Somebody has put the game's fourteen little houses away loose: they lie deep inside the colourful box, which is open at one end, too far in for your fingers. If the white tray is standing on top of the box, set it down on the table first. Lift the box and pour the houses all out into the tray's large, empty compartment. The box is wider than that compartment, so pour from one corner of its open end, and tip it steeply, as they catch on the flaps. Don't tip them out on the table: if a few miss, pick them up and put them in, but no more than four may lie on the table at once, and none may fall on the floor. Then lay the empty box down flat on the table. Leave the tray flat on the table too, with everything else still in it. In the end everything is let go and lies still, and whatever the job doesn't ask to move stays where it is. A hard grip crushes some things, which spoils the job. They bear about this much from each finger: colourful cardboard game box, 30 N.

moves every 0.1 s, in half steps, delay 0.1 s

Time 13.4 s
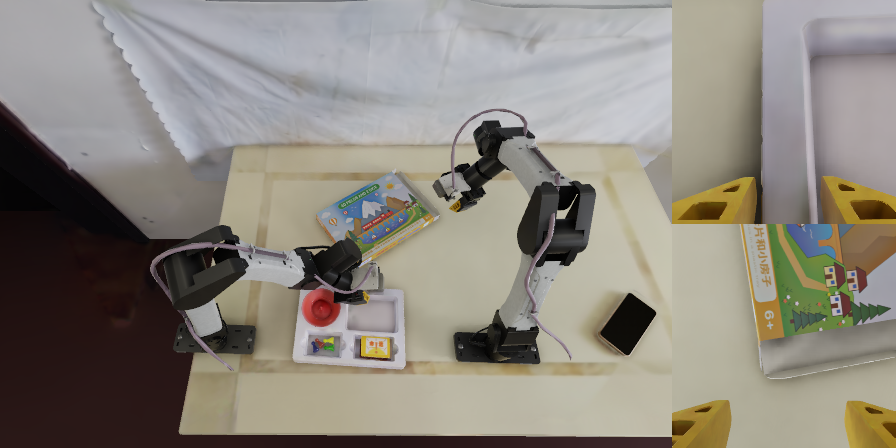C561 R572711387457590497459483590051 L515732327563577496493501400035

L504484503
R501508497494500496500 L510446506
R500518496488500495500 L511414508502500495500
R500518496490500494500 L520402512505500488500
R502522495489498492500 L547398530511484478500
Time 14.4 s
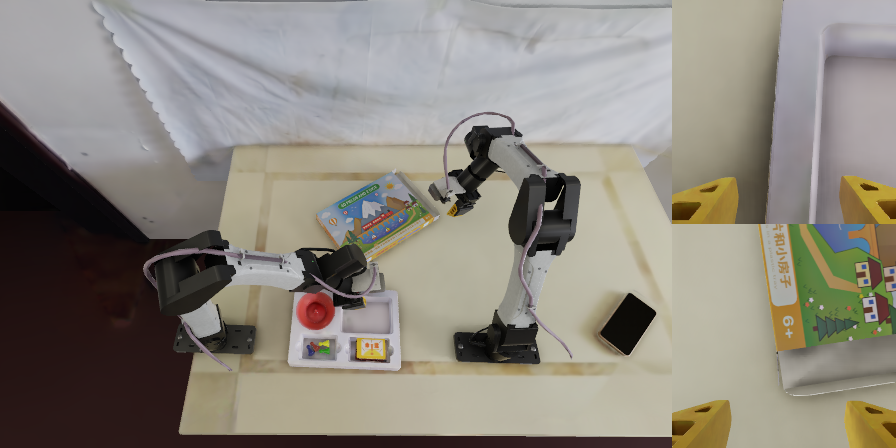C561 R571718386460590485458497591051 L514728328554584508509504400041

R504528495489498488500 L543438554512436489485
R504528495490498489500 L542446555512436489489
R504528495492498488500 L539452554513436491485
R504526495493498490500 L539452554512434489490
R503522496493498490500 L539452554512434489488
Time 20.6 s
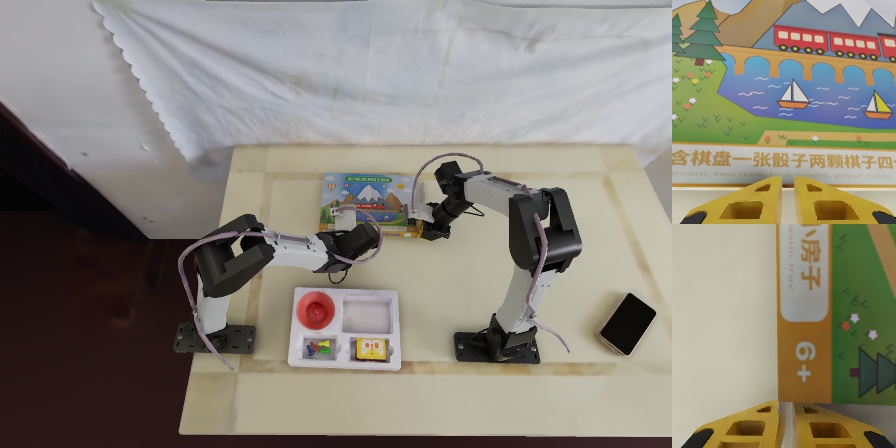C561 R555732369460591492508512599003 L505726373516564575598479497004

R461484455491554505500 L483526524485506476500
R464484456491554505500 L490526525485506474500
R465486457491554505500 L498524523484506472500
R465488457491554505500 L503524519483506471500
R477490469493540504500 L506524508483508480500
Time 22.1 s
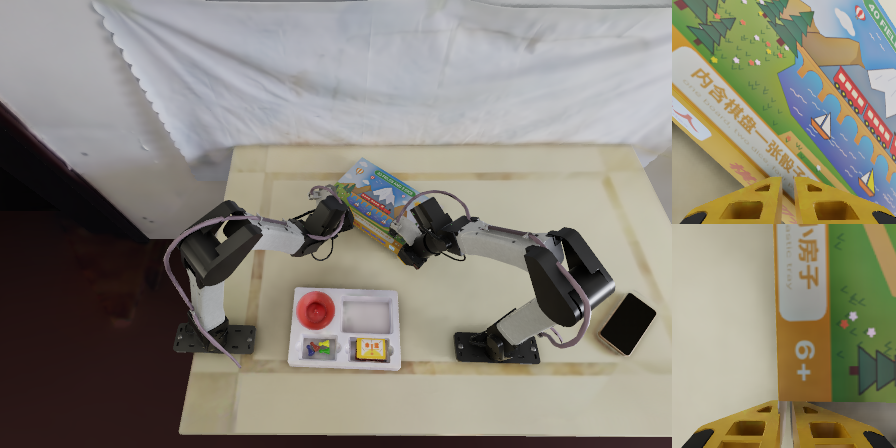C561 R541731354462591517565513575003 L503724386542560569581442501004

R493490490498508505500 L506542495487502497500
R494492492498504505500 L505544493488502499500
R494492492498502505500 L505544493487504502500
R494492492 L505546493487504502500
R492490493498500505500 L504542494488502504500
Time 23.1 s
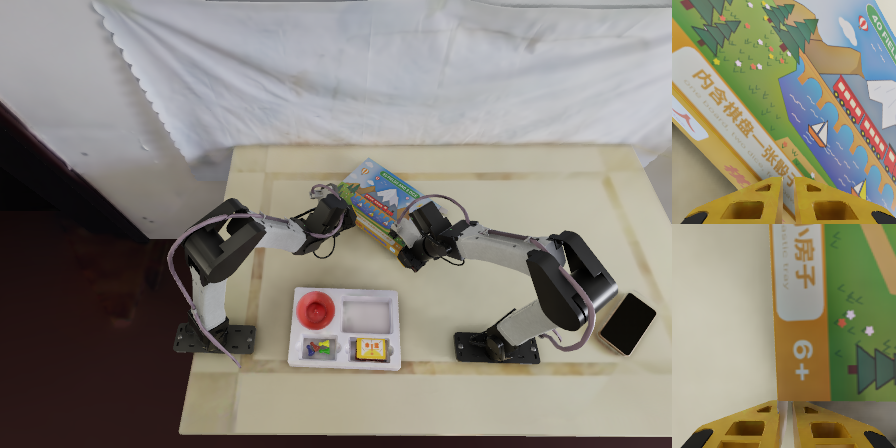C561 R541731352464591518570514570003 L505725387545559567578438502004

R491490500501496506500 L490532489492500506500
R492492502 L490532489492502506500
R494494501 L490532489493502508500
R495496503 L491532487493502508500
R496496502 L491532487493502508500
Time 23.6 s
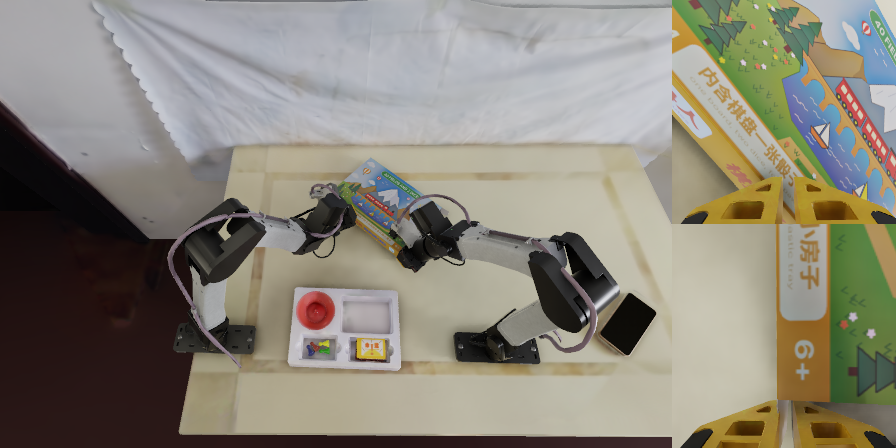C561 R541730352462591517569515571003 L505724387545559567578437502003

R497498504 L491532487493502508500
R497498504 L491532487493502508500
R500498504 L491532487493502508500
R503500505 L492526488495502507500
R503500505 L492524488495502507500
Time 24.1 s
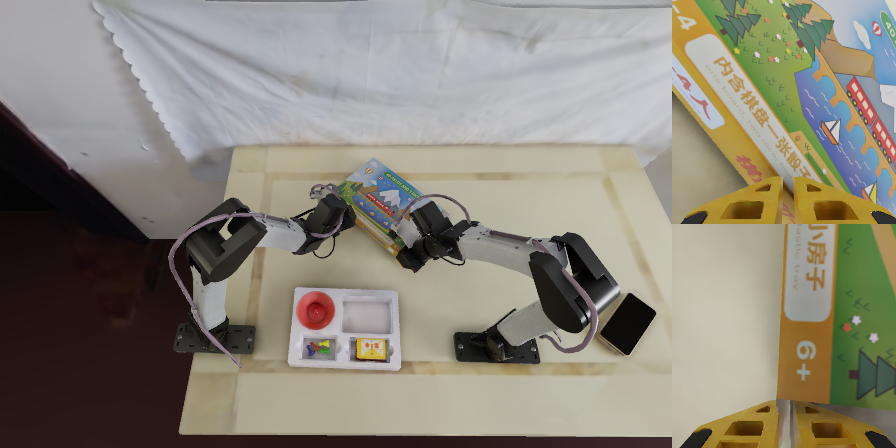C561 R540730351460590517568517572004 L505725387545559567578438502004

R503500505 L492524488495502507500
R503500505 L494524488495502507500
R503500505 L494524488496502505500
R503500505 L495522489496502505500
R503500505 L492524488495502507500
R503500505 L492524488495502507500
R502500504 L492524488495502507500
R502500504 L494524488495502507500
R502500504 L494524488496502505500
R502500504 L495522489496502505500
R502500504 L492524488495502507500
L485502470493496499500
L478478453490488489500
L475472452492488488500
R504504500 L508412471502480470513
R504506500 L537358490511474456513
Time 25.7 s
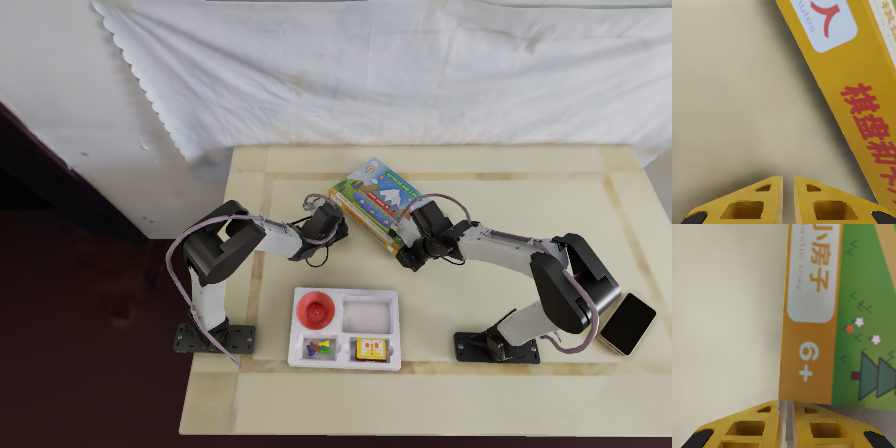C561 R539729352459590518568516572003 L499733380540568561580441513007

R505490502492504502500 L547346496510468450533
R509472504487506509500 L552350505509464448526
R511450508476504519500 L558352517508462446539
R514434511472502528500 L563350522510462445527
R504452507479498524500 L547366521513470455540
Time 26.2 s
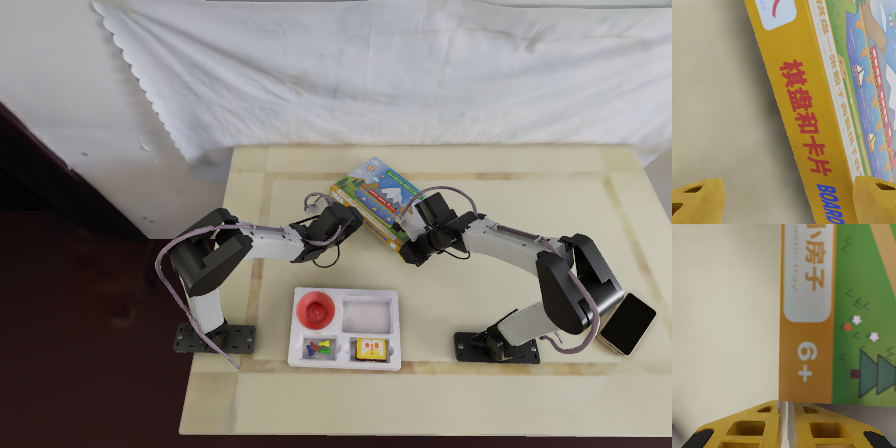C561 R542722354455589510569528567003 L507719378541562566562427530068

R501454506481494525500 L539378518514474461527
R504456503479494524500 L532390515512478467513
R506456508477494525500 L537388515515482468500
R500476504483494520500 L531398513515486472500
R499488503484494517500 L525408510515488477500
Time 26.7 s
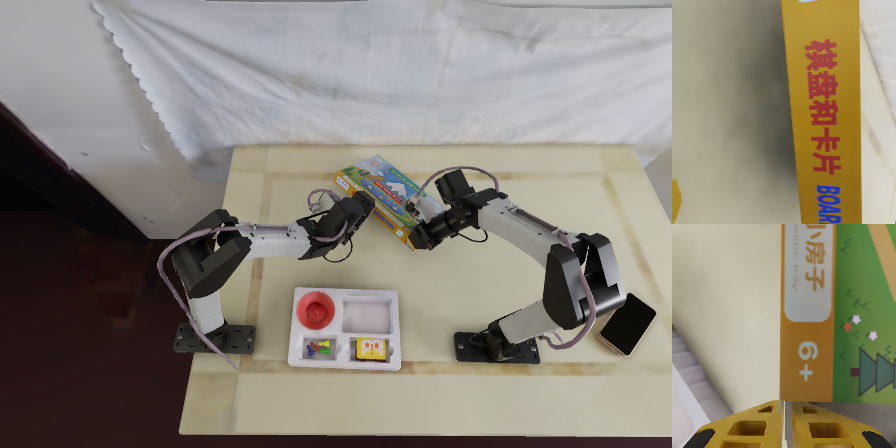C561 R544712356444583502565543563002 L511712380541558571549421536094

R504490498485494514500 L522416509514490479500
R505492502482496514500 L526416507514492479500
R505494502484496513500 L524418508512492480500
R503496501486496512500 L523422506513492482500
R504498500485498510500 L523424506513492482500
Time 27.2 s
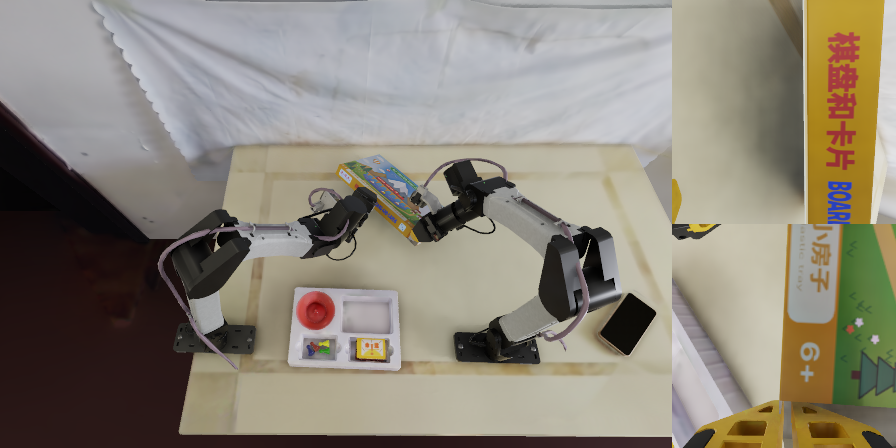C561 R545708358437578496560552561002 L513710380541556573543418539094

R503498501485498510500 L523426506513494482500
R504498503487498509500 L523426506512494485500
R503504501490498507500 L521430505513496486500
R501508497491498505500 L521432505513496486500
R500512496490498503500 L520436503513496486500
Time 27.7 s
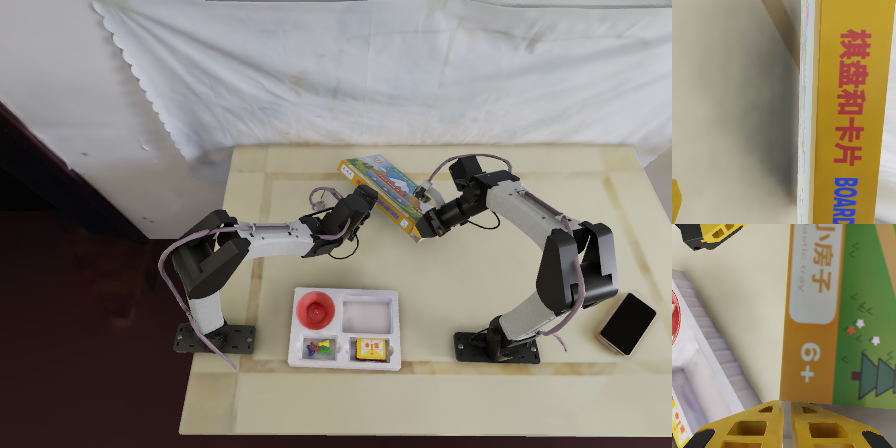C561 R546705359433574494557557559002 L514708381540555573540417540094

R500512496490498503500 L520436503513496486500
R501514497491498500500 L520436503514498488500
R501514497491500500500 L513444504512498489500
R501514497491500500500 L506456504509498491500
R503512496493502499500 L501466502506498495500
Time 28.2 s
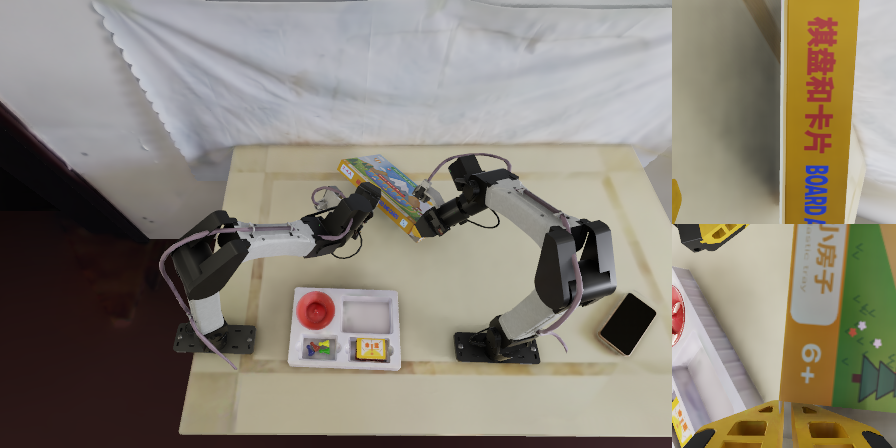C561 R545705359432573492555558560002 L516704381541551576537415537094

R503510496 L502468499504500495500
R505508497 L502474499504500495500
R505508497 L502486499
R505508497
R504508498 L500504500
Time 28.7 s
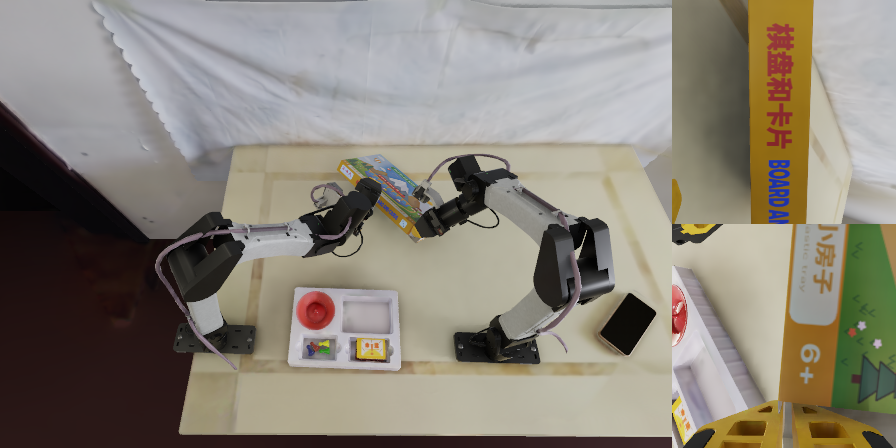C561 R545706359432573491555559559002 L516700381542548577535413535094

R503506496 L500504500
R503506496 L500504500
R503506496 L500504500
R503506496 L500504500
R503506496 L500504500
R503506496 L500504500
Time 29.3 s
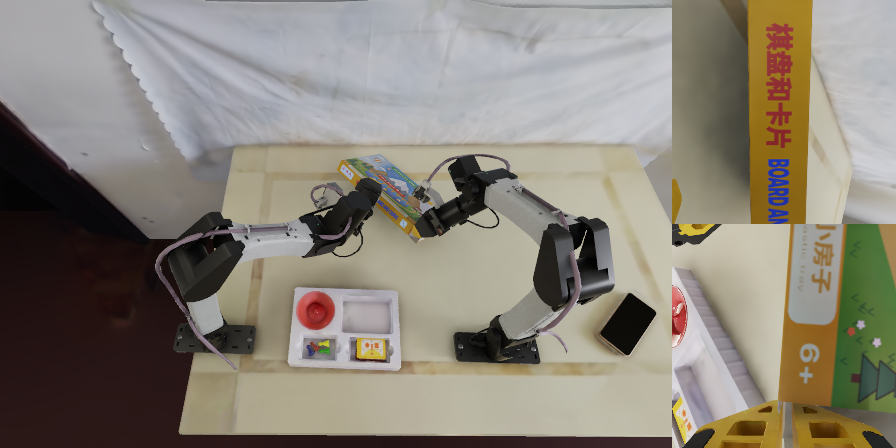C561 R545706359432573491556560558002 L516700381542548577535413535094

R503506496 L500504500
R503506496 L500504500
R503504496 L500504500
R501502497 L500504500
L500504500
L500504500
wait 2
L509510518498502501500
L518518536496504502500
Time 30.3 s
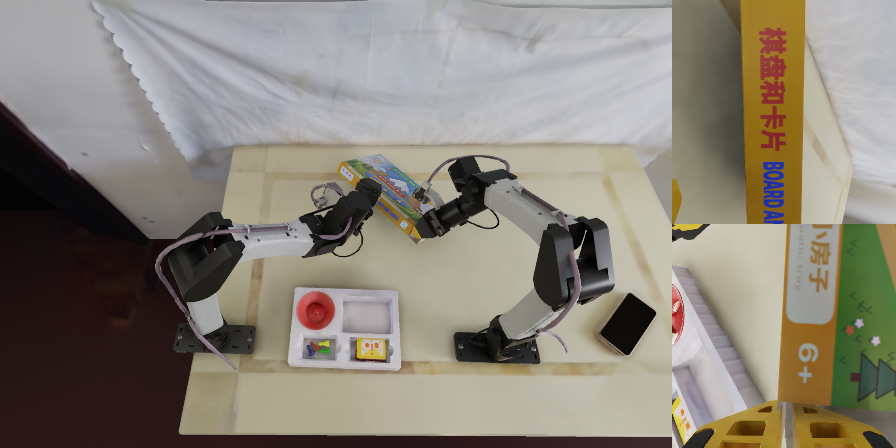C561 R546707359433573490556559557003 L516699381542548577535413535094

L526528547496504502500
L522542552496504505500
L517548547496502505500
L516546544
L513540538497500504495
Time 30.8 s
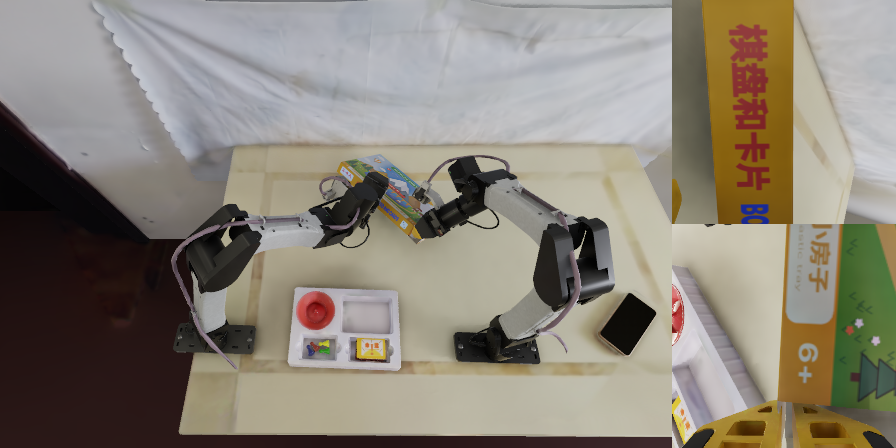C561 R546707359433573490556559557003 L522703388544548576536413534094

L508536534497500504495
L506532529497500504492
L504530525498500501492
L499526521498500501492
L497524515497498504492
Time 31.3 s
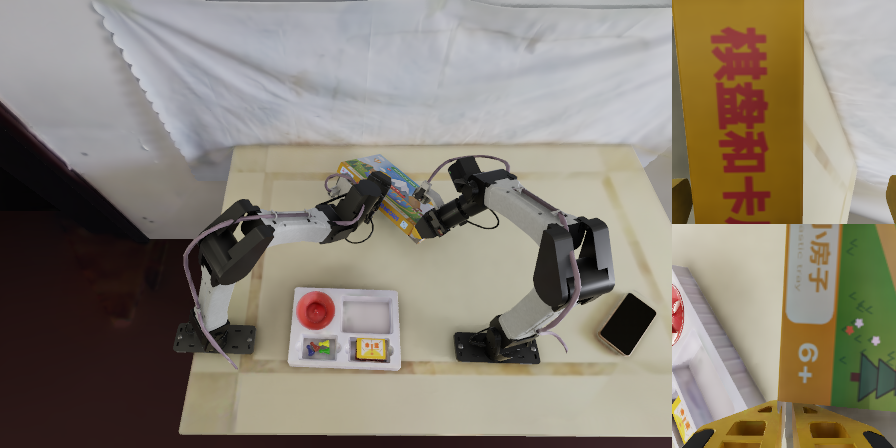C561 R546707359433573490556559557003 L524707393545548576536413534081

L495520512497498504492
L495518512497498504492
L492522511497498504492
L494520510497498504492
L493518508497498504492
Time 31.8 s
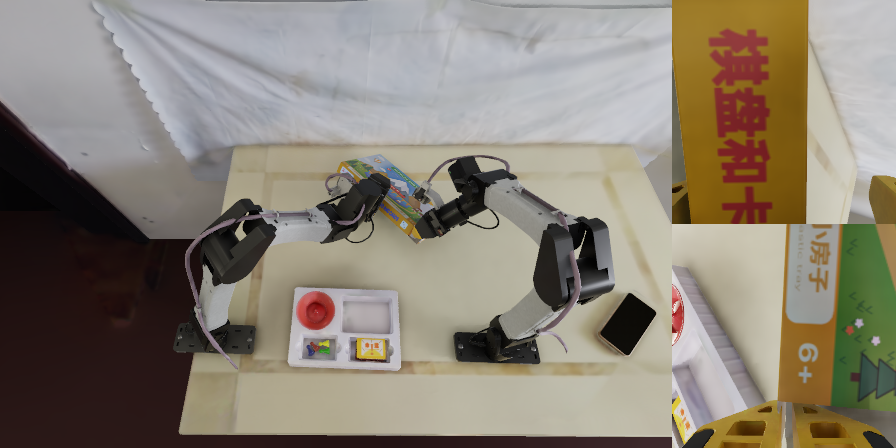C561 R546707359433573490556559557003 L524708393544548576536413534066

L496512506498500501492
L497504504498500501492
L500502500498500501492
L500500500500500500492
L502502499500500500495
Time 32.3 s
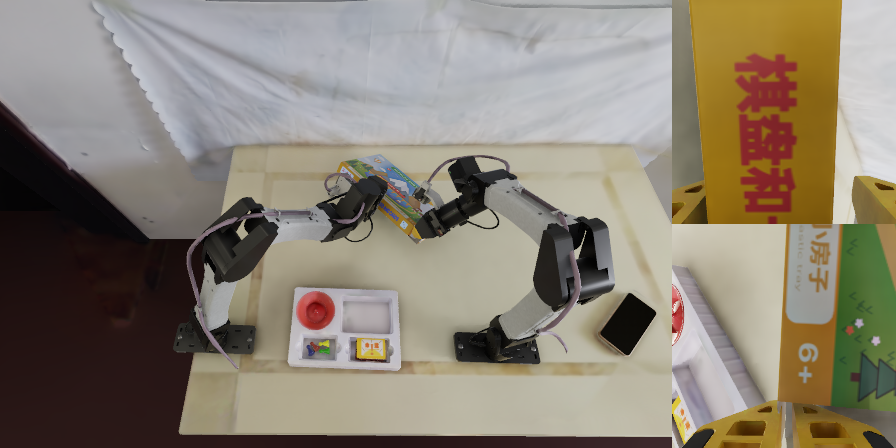C561 R546707359433573490556559557003 L524709394543549575537414535052

hold
hold
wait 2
L502498499499500498495
L502498499500500500495
L502496499501500497492
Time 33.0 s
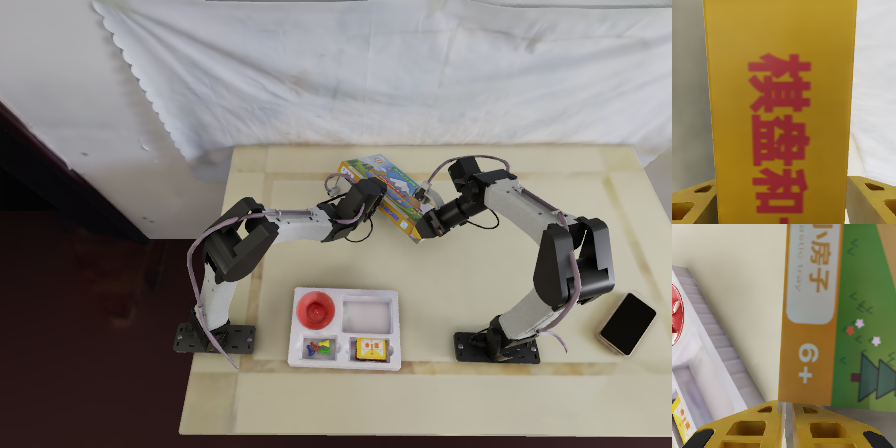C561 R546707359433573490556559557003 L524710394543550575538414535045

L500494500501500497492
L500494500501500497495
L500494500
L500494500
L500494500
R500498500500500500523 L500494500501500497506
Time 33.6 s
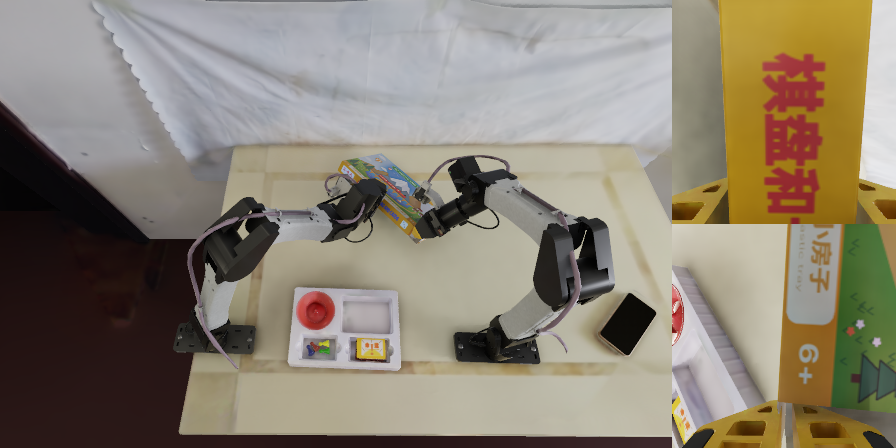C561 R546707359433573490556559557003 L524710394543550575538414535041

R503496501500500500523 L500494500
R523478506502500499513
R547458512506502499500 L496500497
R559438528513502500500 L496500497
R562432547529506499500 L500472491496506506500
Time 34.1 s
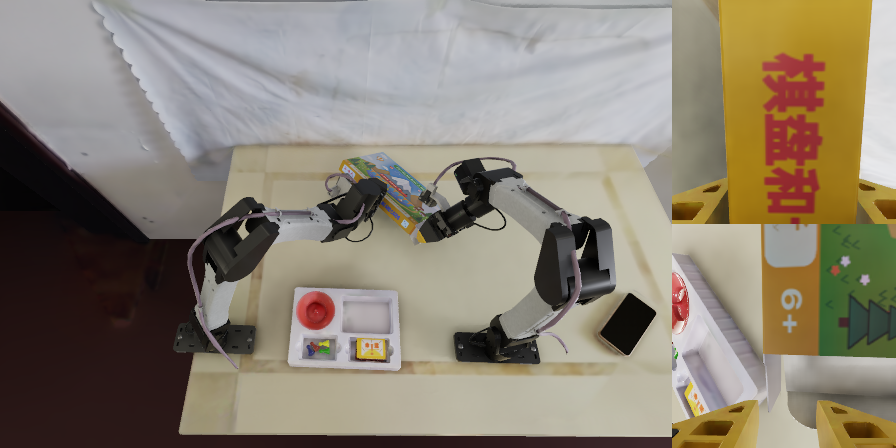C561 R552704356434574486560563549025 L524709395544549575536414535041

R564438550536510495500 L503442485493514508500
R570446545536514491500 L511406481495522507500
R551454534529510492500 L514414488500518500500
R557456536532514488500 L522410491502524499500
R566458541533520485500 L522414486500530504500
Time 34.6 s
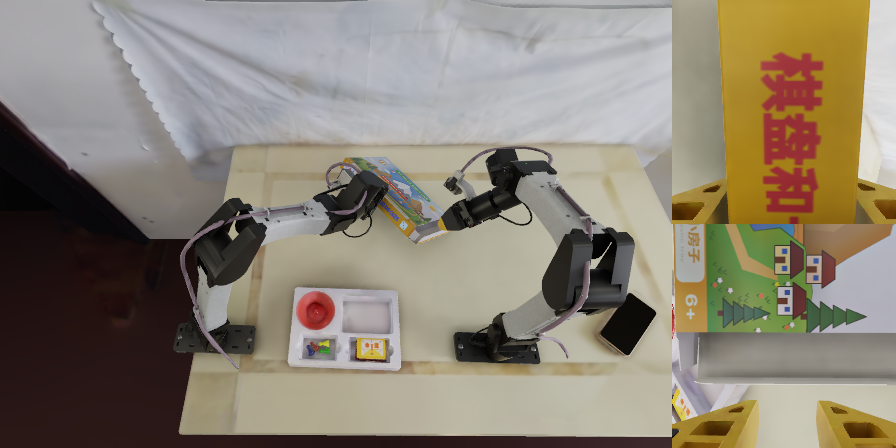C561 R563699361435576500566557549025 L524704391545558568546420538041

R567460538530520485500 L520422486501528506500
R570464541531524482500 L523410484503534505500
R577468541531528482500 L524406477502538508500
R564472533526522485500 L520416481505532504500
R561476523520522486500 L520412478505534504500
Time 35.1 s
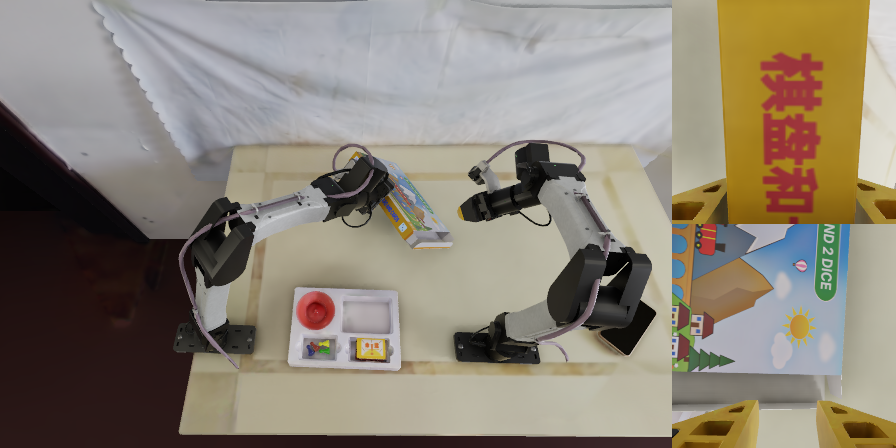C561 R576694368443580522578543545025 L527697387550567555560428534041

R561482523520524486500 L514414470504540512500
R567482526521526485500 L515408463505546513500
R564482524519526484500 L518408464507548514500
R541486515514518488500 L513418460508550516500
R524490508509510491500 L512432458509550518500
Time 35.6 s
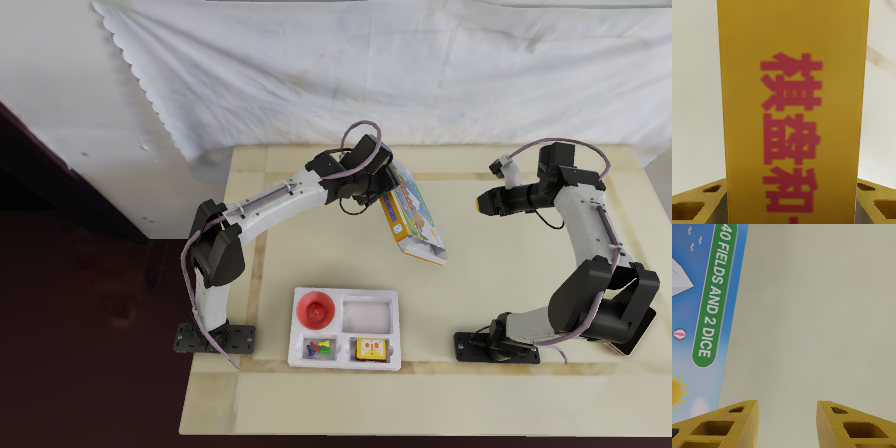C561 R587692373454580538587533536025 L527683380552575541574437521041

R514490502506506495500 L512450453511550521500
R511488503506504495500 L512464453512550523500
R511488503508502494500 L509476448515552524500
R509488504509502495500 L509480444515554526500
R508490503507502496500 L503488440519552524500
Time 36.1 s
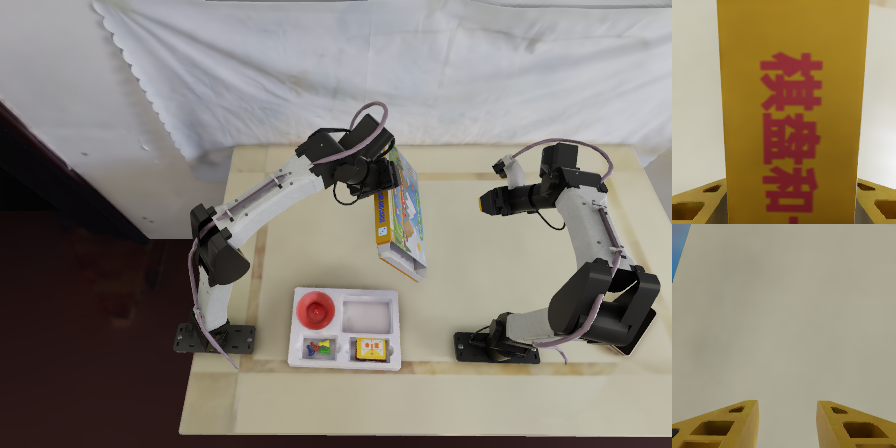C561 R589691373457580541589530534025 L524670370549582529586450494041

R504494500 L502494443521552523500
L492506441523548522500
L485506445522542520500
L480502452522536516500
L481494463521530510500
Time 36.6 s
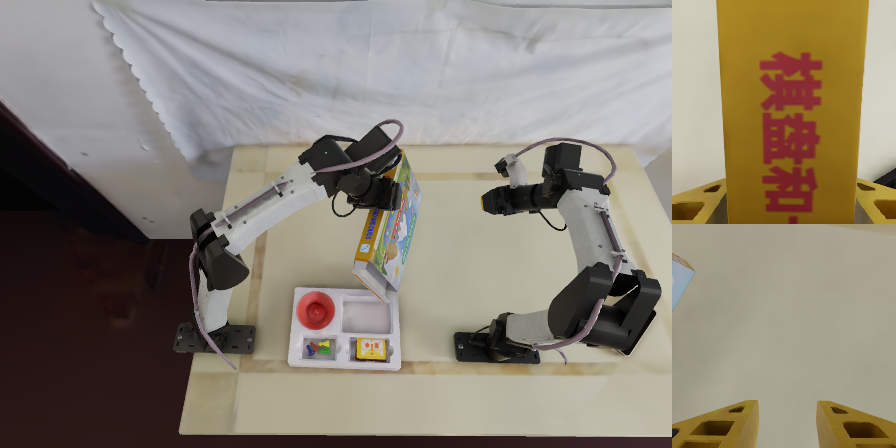C561 R590691373458580542589529534025 L523672361546586524587462468041

L482494469520524508500
L484496472517520507500
L485498474514516506500
L485498476513516507500
L485498476513514507500
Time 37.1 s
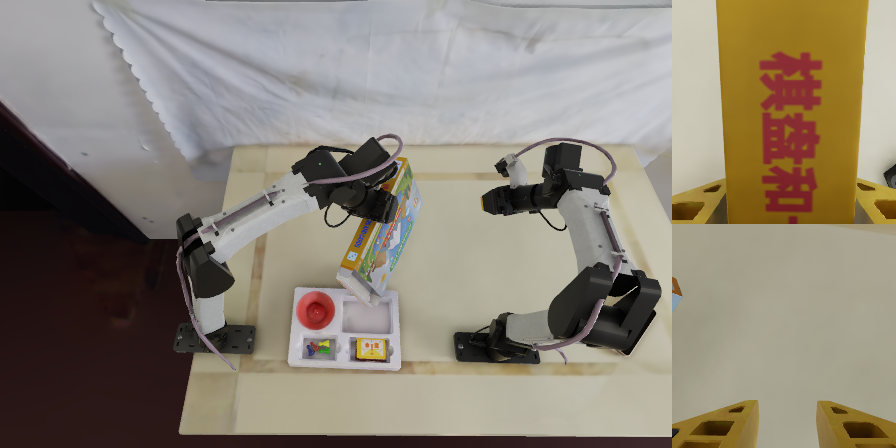C561 R590691373458580542589529534025 L521673356546585525584469455041

L487498475513514504500
L490496480511512503500
L491494487508508503500
L493494490506506504500
L495496489505506502500
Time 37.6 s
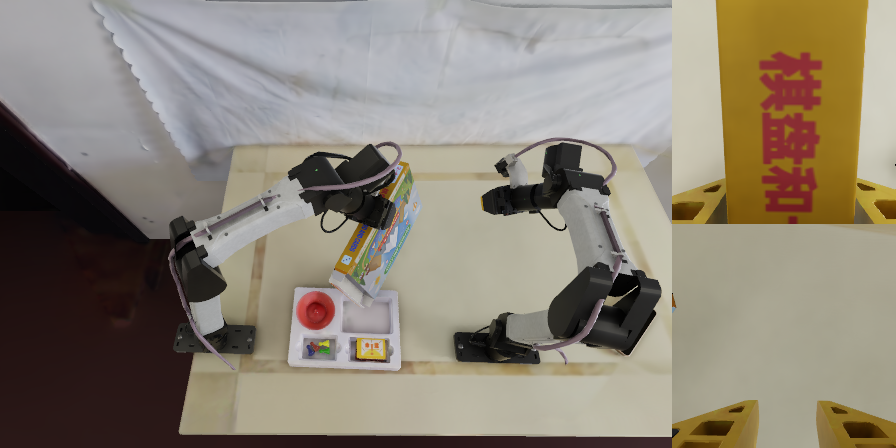C561 R590691373458580542589529534025 L520673354545585526582472450041

L495496489505506502500
L495496489504504503500
L496494493
L497494495
L496496497
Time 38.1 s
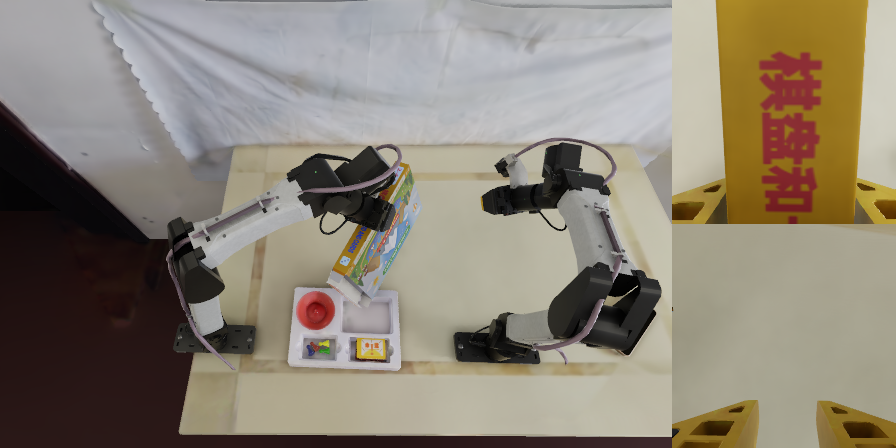C561 R590691373458580542589529534025 L519673353545585527581473448041

hold
hold
hold
hold
hold
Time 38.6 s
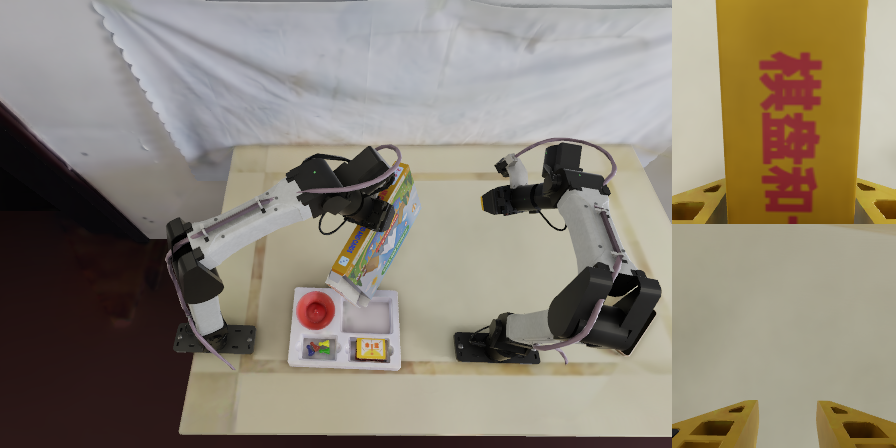C561 R590691373458580542589529534025 L519673353545585527581474448041

hold
L529496487506514504500
L557494475513526507500
L560494481512526505500
L568510479513530509500
L566520475514532515500
L560518481513526512500
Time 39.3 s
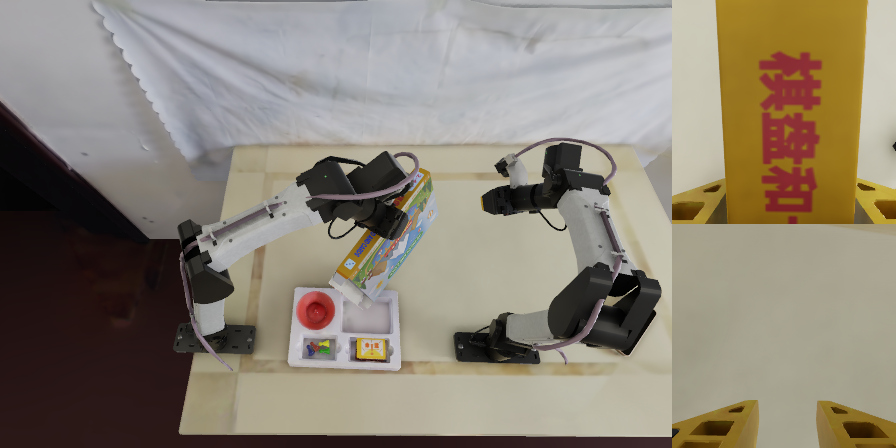C561 R590691373458580542589529534025 L528669346547585526571481433041

L561516469516530510500
L561514465521532510500
L549514473518524509500
L549518464520528508500
L546518458522530509500
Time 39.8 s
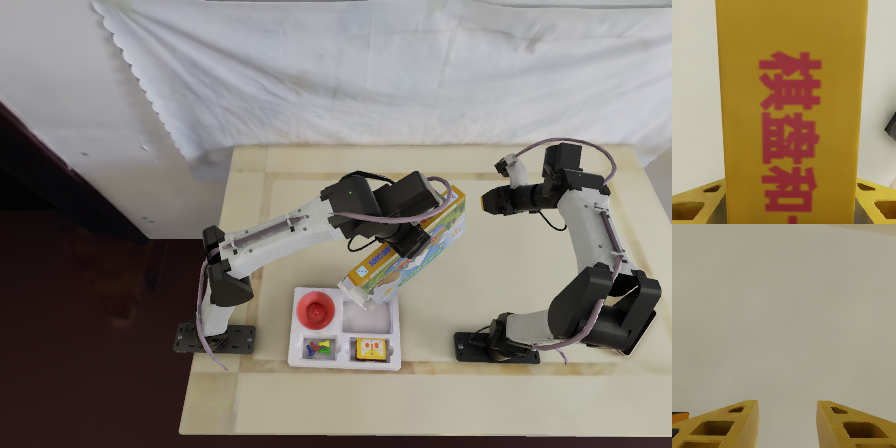C561 R590691373458580542589529534025 L536668338549583525558490419041

L539516471517524507500
L537512459520526503500
L534510451525528501500
L526514462521522501500
L504510451521524501500
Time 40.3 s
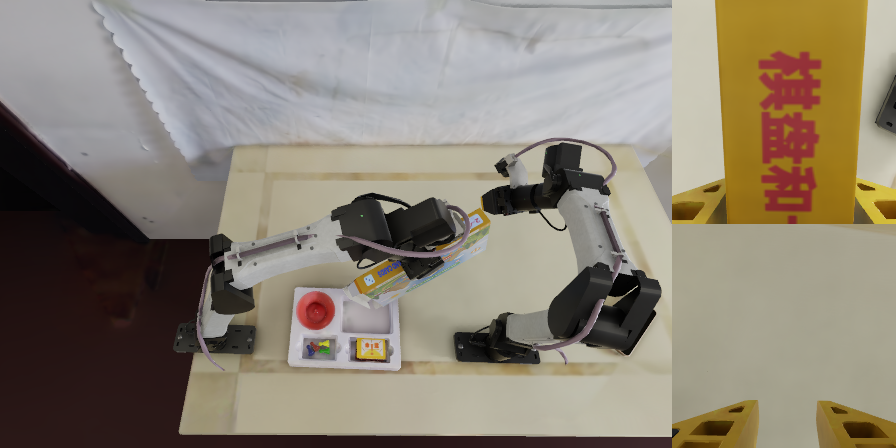C561 R590691373458580542589529534025 L543668327554580526541501409041

L493490452524524494500
L482476446526524489500
L475474443524524485500
L466482452521520485500
L462492461522518486500
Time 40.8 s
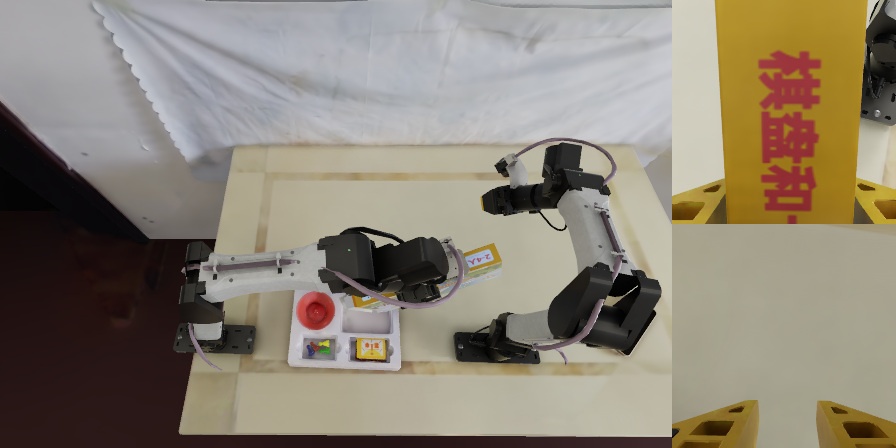C561 R590691373458580542589529534025 L541665313566571526524512404041

L456496466520516483500
L451496471518514482500
L443496477514512479500
L442494483513510478500
L438498489510506475500
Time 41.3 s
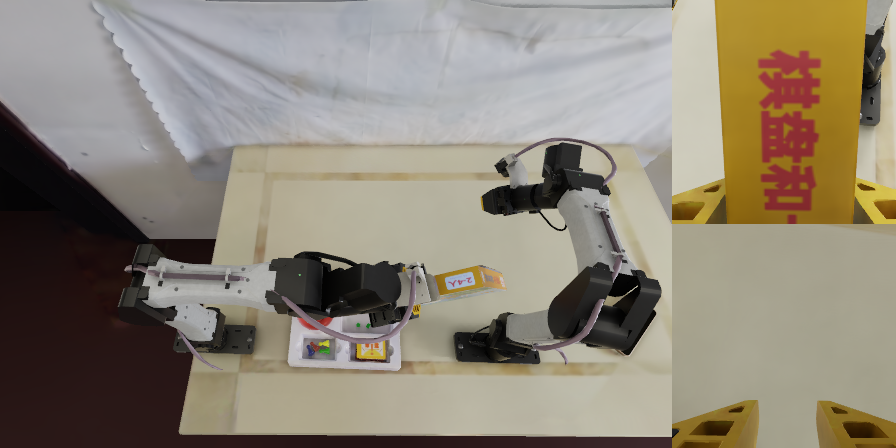C561 R590691373458580542589529534025 L532662306578557524517518403041

L436500494508504476500
L435506500505502475500
L434508502502500474500
L431514506502498472500
L428518508500496473500
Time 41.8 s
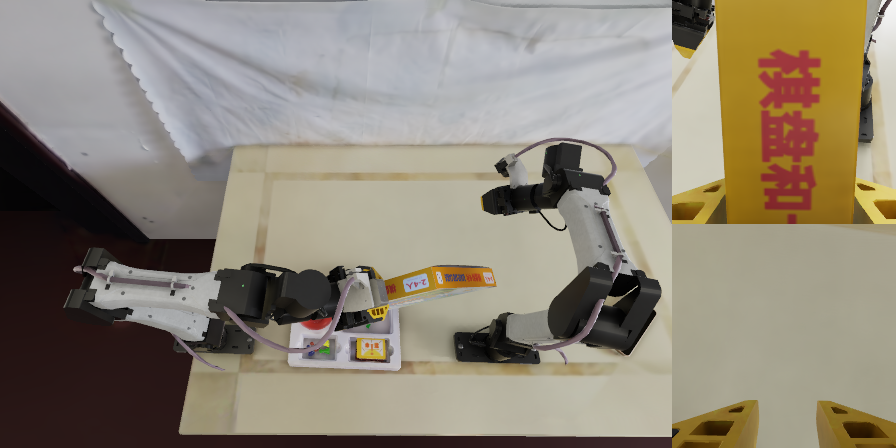C561 R590691373458580542589529534025 L515658304591533523519516403041

L426524509499494471500
L424526510497492468500
L450526508498492479500
L454532506497490481500
L457534504496490479500
